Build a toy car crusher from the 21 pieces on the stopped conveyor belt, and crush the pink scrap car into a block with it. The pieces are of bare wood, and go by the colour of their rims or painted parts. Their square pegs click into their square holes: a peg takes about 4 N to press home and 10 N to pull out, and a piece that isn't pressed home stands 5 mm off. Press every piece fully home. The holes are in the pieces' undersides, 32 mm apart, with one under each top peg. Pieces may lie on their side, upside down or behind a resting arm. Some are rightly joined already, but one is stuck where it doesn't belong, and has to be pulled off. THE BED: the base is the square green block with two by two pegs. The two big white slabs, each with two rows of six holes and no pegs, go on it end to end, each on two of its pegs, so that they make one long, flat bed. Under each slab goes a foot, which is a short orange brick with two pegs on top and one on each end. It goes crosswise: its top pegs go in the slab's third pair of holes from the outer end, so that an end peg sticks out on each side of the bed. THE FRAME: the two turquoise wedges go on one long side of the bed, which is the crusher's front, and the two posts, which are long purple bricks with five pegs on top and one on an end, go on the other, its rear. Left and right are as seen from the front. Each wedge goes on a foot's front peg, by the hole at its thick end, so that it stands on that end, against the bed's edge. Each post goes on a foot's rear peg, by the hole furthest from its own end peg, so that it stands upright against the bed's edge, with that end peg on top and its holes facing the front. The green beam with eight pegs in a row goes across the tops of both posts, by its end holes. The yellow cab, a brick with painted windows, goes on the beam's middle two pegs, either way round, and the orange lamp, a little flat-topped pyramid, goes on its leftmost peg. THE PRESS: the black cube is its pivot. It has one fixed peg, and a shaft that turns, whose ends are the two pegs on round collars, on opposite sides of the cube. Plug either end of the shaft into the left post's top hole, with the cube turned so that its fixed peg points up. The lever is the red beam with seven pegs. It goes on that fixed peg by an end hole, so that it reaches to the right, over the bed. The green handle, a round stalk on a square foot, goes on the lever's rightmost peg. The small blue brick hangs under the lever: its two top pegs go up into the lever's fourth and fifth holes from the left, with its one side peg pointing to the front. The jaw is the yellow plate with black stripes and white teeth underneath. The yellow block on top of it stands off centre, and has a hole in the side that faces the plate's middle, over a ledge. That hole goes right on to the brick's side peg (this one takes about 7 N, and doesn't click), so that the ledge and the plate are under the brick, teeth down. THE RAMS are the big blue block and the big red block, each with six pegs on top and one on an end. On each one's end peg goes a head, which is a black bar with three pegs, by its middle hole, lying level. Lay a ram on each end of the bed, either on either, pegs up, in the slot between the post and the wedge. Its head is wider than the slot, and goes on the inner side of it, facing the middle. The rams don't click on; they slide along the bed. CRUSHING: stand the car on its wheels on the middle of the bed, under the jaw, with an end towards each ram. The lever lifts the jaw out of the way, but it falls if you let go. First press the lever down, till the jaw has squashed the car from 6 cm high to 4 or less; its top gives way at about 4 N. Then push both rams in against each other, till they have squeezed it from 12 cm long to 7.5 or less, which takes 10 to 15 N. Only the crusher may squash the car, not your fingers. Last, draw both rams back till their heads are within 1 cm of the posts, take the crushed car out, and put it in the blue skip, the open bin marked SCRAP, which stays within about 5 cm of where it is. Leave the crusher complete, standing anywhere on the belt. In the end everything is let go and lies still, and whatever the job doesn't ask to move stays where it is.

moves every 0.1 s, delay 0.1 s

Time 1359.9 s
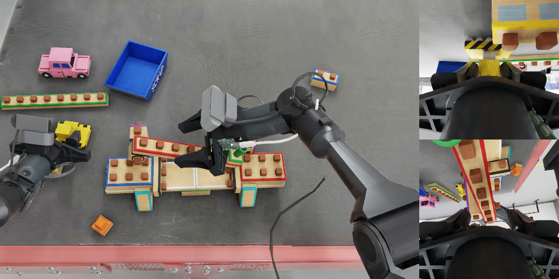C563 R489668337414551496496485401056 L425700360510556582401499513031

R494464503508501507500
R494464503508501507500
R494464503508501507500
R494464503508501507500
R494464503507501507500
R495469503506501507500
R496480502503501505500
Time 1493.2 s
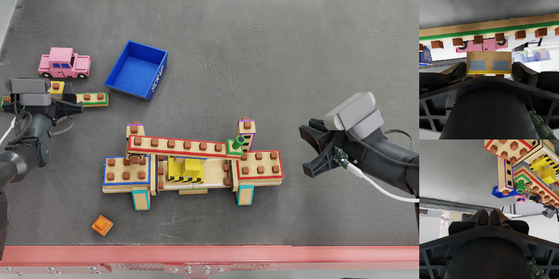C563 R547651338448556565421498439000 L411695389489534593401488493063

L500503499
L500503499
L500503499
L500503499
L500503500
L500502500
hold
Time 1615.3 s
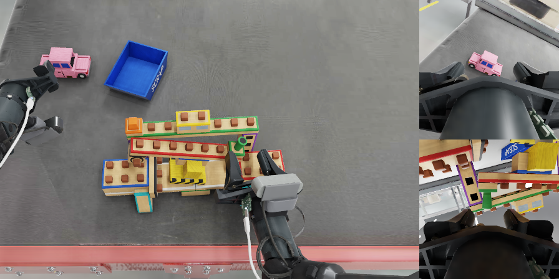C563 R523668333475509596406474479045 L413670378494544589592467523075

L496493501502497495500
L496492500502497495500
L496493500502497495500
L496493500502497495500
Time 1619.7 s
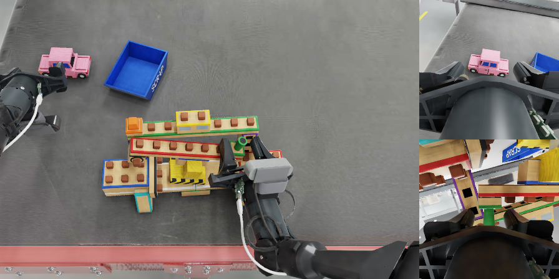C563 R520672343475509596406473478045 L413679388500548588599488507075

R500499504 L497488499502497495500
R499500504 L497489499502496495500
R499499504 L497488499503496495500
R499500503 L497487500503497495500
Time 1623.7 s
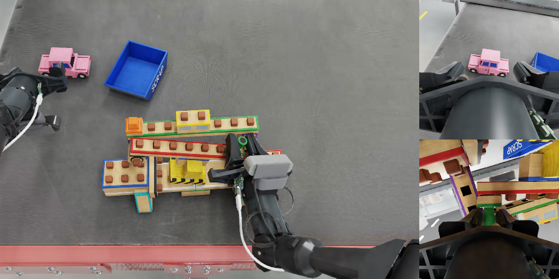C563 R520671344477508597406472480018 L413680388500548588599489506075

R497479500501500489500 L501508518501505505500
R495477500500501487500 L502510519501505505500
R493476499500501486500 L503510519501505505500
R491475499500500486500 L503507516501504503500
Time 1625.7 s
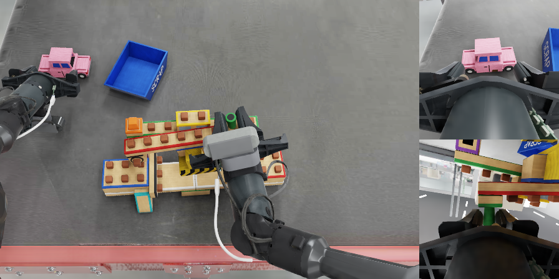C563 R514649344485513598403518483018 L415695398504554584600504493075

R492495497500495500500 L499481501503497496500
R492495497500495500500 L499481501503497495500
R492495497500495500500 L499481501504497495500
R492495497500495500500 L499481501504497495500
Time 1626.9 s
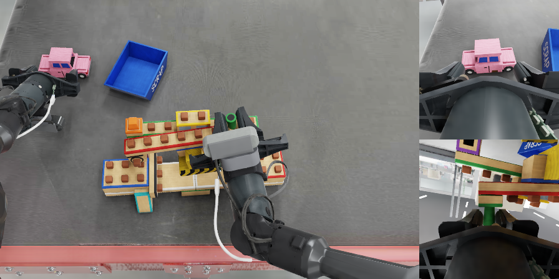C563 R514650344485513598403518483018 L415695398504553584600504492075

R491495497501494500500 L498482500504497495500
R492495498501495500500 L499481501504497495500
R492495498501495500500 L498481501504497496500
R491495497501494500500 L498482500503496495500
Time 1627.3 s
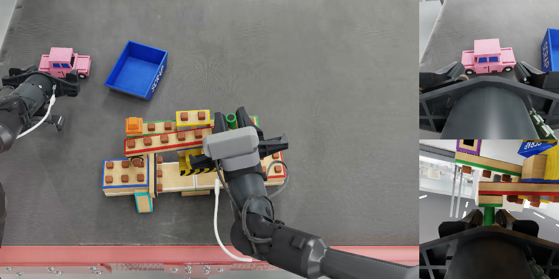C563 R514650344485513598403518483018 L415695398505553584600504492075

R491495497501494500500 L498482500503497495500
R492492497500494499500 L497473492504496495500
R492488498500494497500 L497463484505496496500
R489485497501494495500 L496459473505496496500
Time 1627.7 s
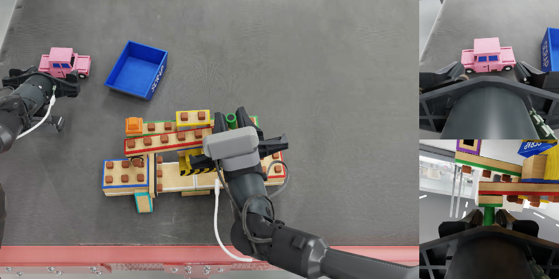C563 R514649344485514598403519483018 L415694397505554584600504492075

R488484497501495494500 L495459469505496496500
R488485497501495495500 L495465472504495496500
R488484497501495495500 L495473475503495495500
R488484498501496495500 L495478478503495495500
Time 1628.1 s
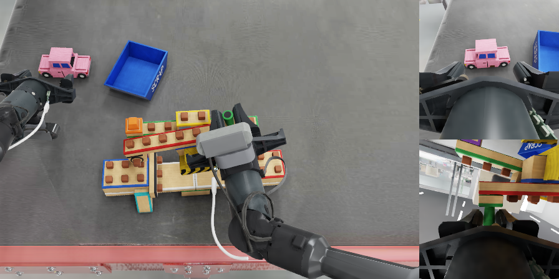C563 R512646344485515598405526481018 L416687387504553585600504493075

R488485498501496495500 L494482481502495495500
R489486498502496497500 L494484485502496496500
R488487498502496497500 L494486491502496495500
R488486499502495496500 L495489494502496495500
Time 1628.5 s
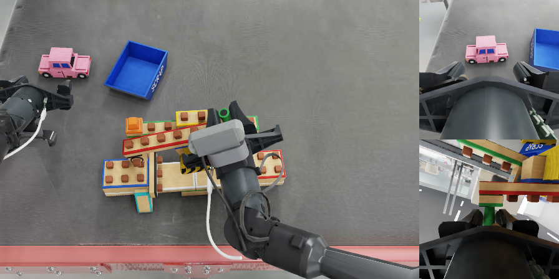C563 R510644344486516598407530481018 L416685383504553585600504493075

R487485499502495495500 L496491497502496495500
R488487499502495497500 L496490497502496496500
R488487499502495496500 L496492498502496496500
R487486499502495496500 L496495498501496495500
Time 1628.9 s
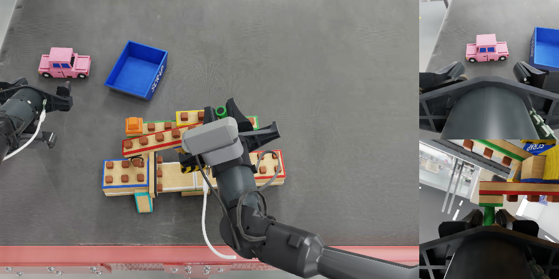C563 R509643343486517598408534481018 L415686382504554584600504493075

R488487499502495497500 L496494498501496495500
R489489499503495498500 L496494498501496495500
R490491499503495499500 L496494498501496495500
R491491499503495500500 L496494498501496495500
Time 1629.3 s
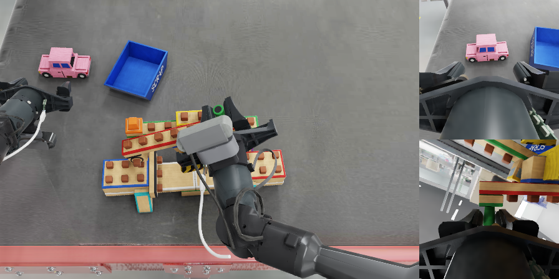C563 R508642343487517598409538482018 L415686382504554584600504493075

R491491499503495500500 L497494498501496495500
R491491499503494500500 L496494498502496495500
R491491500502494500500 L496493498502496496500
R490491500502494500500 L496493499501496496500
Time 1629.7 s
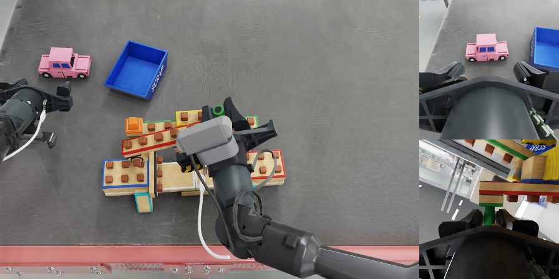C563 R508642343488517598409538482018 L415686382504554584600504493075

R490491500503494500500 L496493499501496495500
R491490500503494501500 L496493499501496495500
R491491499503494500500 L496492499502496495500
R490491499503494500500 L496492499502496495500
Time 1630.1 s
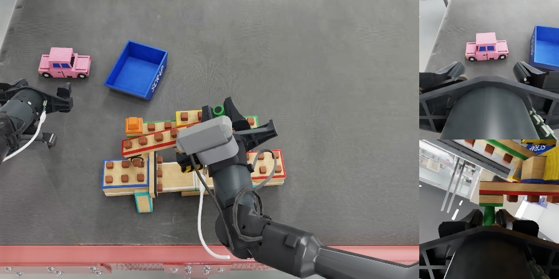C563 R508642343488517598409538482018 L416687382504554584600504493075

R490491500503494500500 L496492499502496496500
R491491500503494500500 L496492499502496495500
R490491499503494500500 L496492499502496495500
R489488499502494499500 L496493499501496495500
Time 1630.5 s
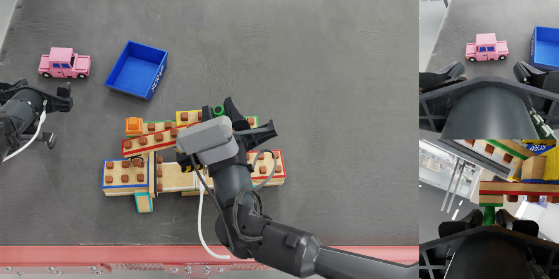C563 R508642343488517598409538482018 L415686382504554584600504493075

R488486500503495497500 L496493499501496495500
R485483499503495495500 L497493499501496495500
R484482499503494494500 L496492499502496496500
R482481499503494494500 L496491499502496496500
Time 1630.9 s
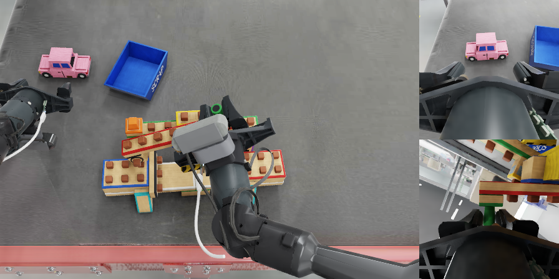C563 R507640343489518598411541482018 L416687382504554584600504493075

R481481499503494493500 L496492499502496496500
R481481499503494493500 L496492499502496495500
R481481499503494493500 L496492499502496495500
R481482499503494494500 L496492499502496495500
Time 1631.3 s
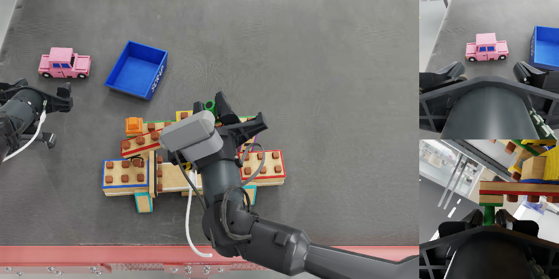C563 R504637343490518598414548482018 L416686382504554584600504493075

R482483499503493495500 L496492499502496495500
R484485499503493497500 L496492499501496496500
R486487499504493498500 L496493499501496496500
R487488499504492499500 L496493499501496495500
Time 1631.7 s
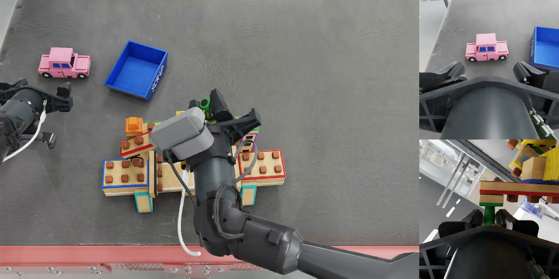C563 R503636343492519598417552483018 L416686382504554584600504493075

R487488499504492500500 L496492499502496495500
R487488499504492500500 L496491500502496495500
R487488499504492500500 L496491500502496495500
R487488500504492500500 L496492499502496495500
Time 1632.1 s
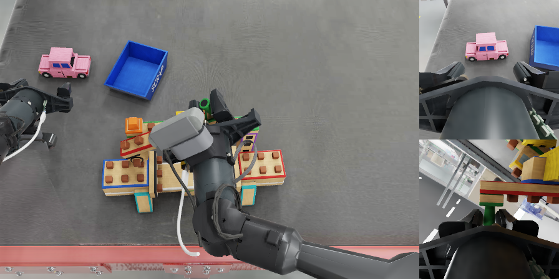C563 R503636343492519598417553483018 L416687382504554584600504493075

R487488500504492500500 L496492499502496495500
R487488499504492500500 L496492499502496496500
R487488499504492500500 L496492499502496495500
R487488500504492500500 L496492499502496495500
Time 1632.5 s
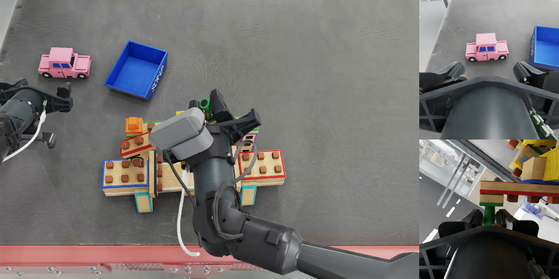C563 R503636343492519598417553483018 L415686382504554584600504493075

R487488500504492500500 L496492499501496495500
R487488499504492500500 L496493499501496495500
R487488499504492500500 L496493499501496495500
R487488500504492500500 L496492499502496495500
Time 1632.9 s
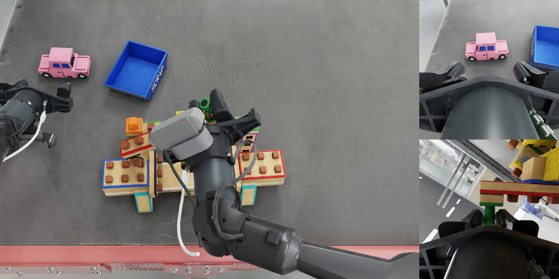C563 R503636343492519598417553483018 L416687382504554584600504493075

R487488500504492500500 L496491500502496495500
R487488499504492500500 L496491500502496496500
R487488499504492500500 L496492499502496495500
R487488500504492500500 L496492499502496495500
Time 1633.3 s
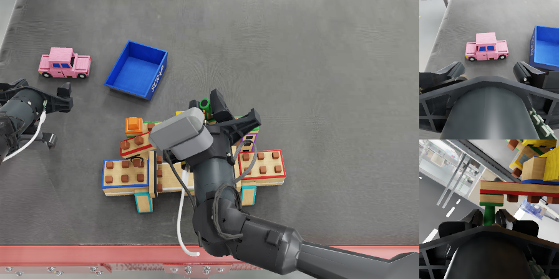C563 R503636343492520598417553483018 L416687382504554584600504493075

R486488500504492500500 L496492499502496496500
R487487499504492500500 L496492499502496496500
R487488499504492500500 L496492499502496495500
R486488500504492500500 L496492499501496495500
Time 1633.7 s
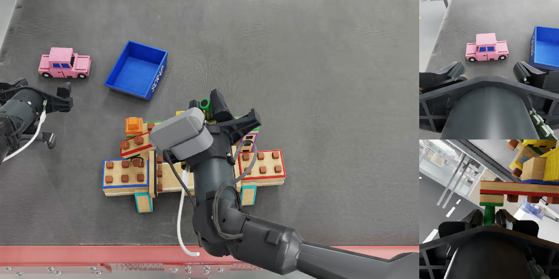C563 R503636343493520598417553483018 L415686382504554584600504493075

R486488500504492500500 L496493499501496495500
R487487499504492500500 L496492499502496495500
R486487499504492500500 L496491500502496495500
R486488500504492500500 L496492499502496495500
